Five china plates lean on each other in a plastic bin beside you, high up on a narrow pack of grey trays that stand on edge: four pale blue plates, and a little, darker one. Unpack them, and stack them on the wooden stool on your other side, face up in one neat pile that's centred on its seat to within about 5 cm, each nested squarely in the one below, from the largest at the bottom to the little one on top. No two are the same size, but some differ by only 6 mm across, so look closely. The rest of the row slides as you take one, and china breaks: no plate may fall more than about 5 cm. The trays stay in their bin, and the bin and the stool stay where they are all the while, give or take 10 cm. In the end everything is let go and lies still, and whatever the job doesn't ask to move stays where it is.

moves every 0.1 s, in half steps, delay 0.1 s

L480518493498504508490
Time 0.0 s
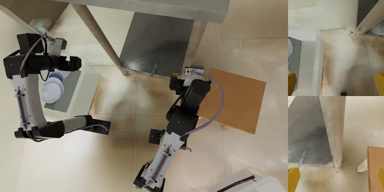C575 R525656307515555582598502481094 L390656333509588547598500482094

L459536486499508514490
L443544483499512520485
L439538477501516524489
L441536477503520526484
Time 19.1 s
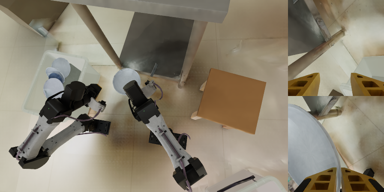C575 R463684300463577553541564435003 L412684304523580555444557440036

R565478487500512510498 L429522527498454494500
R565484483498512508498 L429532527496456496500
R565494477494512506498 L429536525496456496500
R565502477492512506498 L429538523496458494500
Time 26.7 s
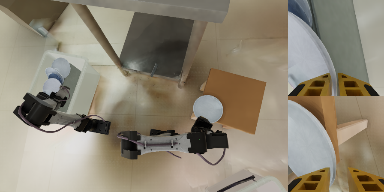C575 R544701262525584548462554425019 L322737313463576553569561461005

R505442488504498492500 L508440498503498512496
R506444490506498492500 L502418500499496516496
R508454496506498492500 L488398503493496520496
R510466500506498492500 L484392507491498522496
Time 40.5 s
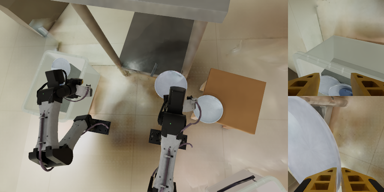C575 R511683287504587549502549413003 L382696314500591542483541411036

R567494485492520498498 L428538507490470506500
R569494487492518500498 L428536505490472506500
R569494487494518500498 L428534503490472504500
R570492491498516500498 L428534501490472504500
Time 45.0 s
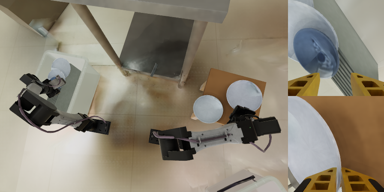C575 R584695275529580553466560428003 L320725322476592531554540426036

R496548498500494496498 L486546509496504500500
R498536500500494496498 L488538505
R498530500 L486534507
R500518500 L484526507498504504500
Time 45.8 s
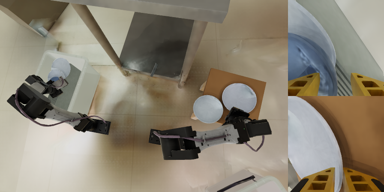C575 R584702276529578555468562428019 L317736324477593529555537425036

R498504496 L496498502500504504500
R498506496 L498500502500504504500
R498506496 L498500502
R498504496
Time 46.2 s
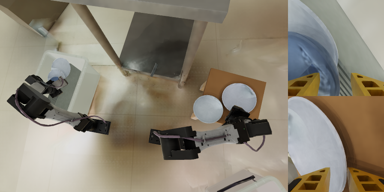C575 R584702276529578555469562428019 L317735324476592530554538425036

R498504496
L502502498498502502464
L502502498498502500464
L504502496498500500488
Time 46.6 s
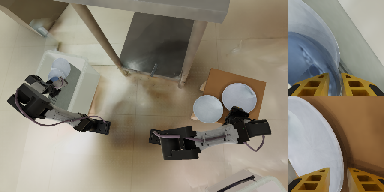C575 R584703275529579554469561427019 L316735325476592530552539424005

L504502496
L504502496
L504502498
R496486496 L504502498
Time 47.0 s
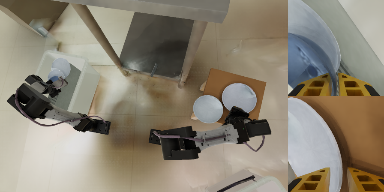C575 R584703275529579553469561427019 L316735324476592530552539424005

R493476488 L504502498
R493464486 L502502498
R503454484502500494500
R509446484504500492500 L502484498
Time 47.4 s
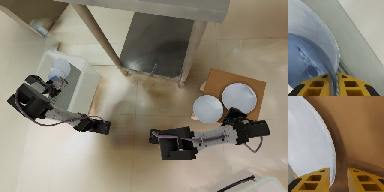C575 R580702273525581552466558426019 L316735324475592530552539424005

R513438485504498490500 L502466498
R511436487505498488500 L502442498
R512436489505498488500 L494420504506500504496
R514446493506498490500 L484404511510500508496
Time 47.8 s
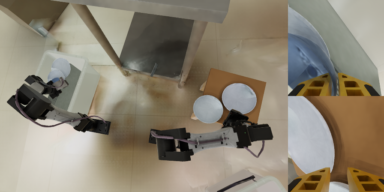C575 R579697270525582551466557426019 L320733321481595525554531422005

R516458499506498490500 L479396517515500511496
R516466503508498490500 L477406517515500511496
R514470503508498492500 L481418515514500509496
R514470503506500492500 L483428513514502507496
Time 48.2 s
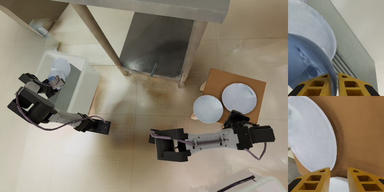C575 R579696269526582552467558426019 L320723320479594526554533423005

R514472503506500492500 L485432513514502507496
R512476503506500494500 L485434517514502507496
R508484504504500496500 L487438519514502507496
R504490502 L487440519514502507496
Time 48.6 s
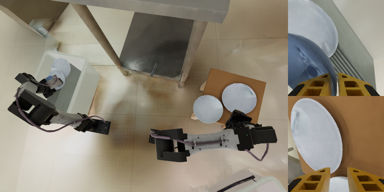C575 R581692269528580554469560427019 L320719319479594527555534423005

L487442517514502507496
L487440517514502507496
L487444517514502507496
L487448517514504507496
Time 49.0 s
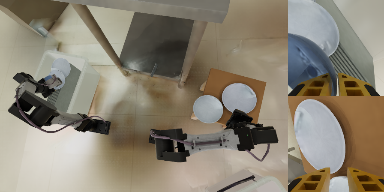C575 R581692270529579554469561427019 L320717319479594527555534424005

L487454519512504507496
L487458519512504505496
L485458519512502507496
L487458519512502507496
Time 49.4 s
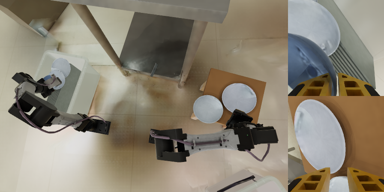C575 R581692270529579554469561427019 L320715320479594528555535424005

L489466515510502506496
L492478510506502504496
L498492504
hold
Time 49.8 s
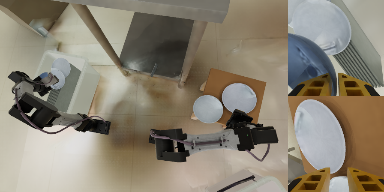C575 R581692270529579554469561427019 L318711322477592533553540425005

hold
hold
R475498513494490500500 L524496499496508500496
R451496526490482502500 L548490500494516500496
R436494537486474501505 L566488501492522502496
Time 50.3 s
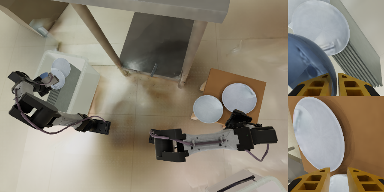C575 R577691271526580554470560426019 L320709321478592532551539424005

R430496543484468499505 L578494504488526503496
R430502541484468499506 L584508498484526501496
R430504539484468499500 L580514492482526501496
R428508537484466501500 L578514488484524503496
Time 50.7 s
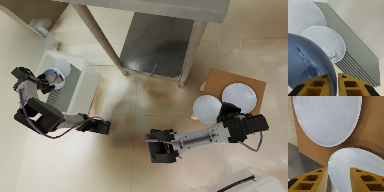C575 R565688279517583553483555418027 L333705323482592534539538416005

R426510536482466503500 L576512488484524503496
R426512534484466503505 L576512488484526503496
R428508533486466501505 L576514488484526503496
R427504531488464501505 L575516486486526503496
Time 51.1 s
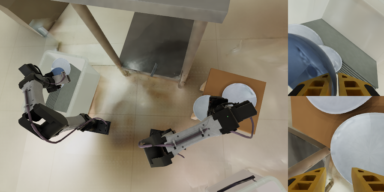C575 R553687285506586550498550414031 L346702324486593533525536410005

R425506532488464501500 L573516485486526503496
R427504531488464501500 L573516483486526503496
R427500529490464500500 L573518483486526503496
R427498527490464498500 L571518483488526503496
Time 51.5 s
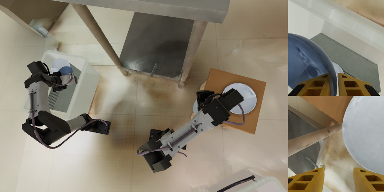C575 R541687290495588547513547412033 L357701324490594533512534407005

R427496527492464498500 L571518481488526505496
R427496525492464498500 L571518481488528505496
R427496523492466500500 L569518479488528503496
R425496522492466500500 L567518477488526503496
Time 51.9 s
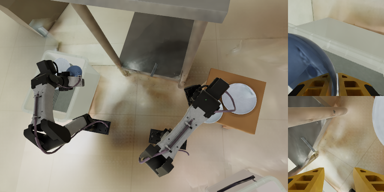C575 R526685296484590541534544417033 L371699323495594534494533406005

R425496520494466500500 L569520477488528503496
R425498518494466502500 L569520475490528502496
R425498518492468502500 L567520475490528502496
R423496516492466502500 L567518473492528502496
